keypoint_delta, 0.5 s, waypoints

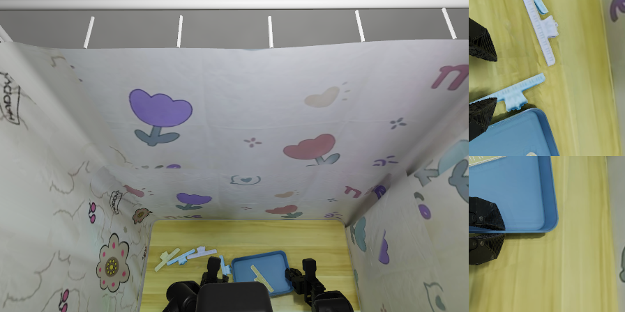R 245 1423 199, -28 82 51, 96 22 17, 2. L -86 1370 172, 7 91 41, 98 0 -17, 50. Camera 1446, -1 87 50, 100 1 0

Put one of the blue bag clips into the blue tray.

R500500500504501501495499500 L377516548443501535442500451
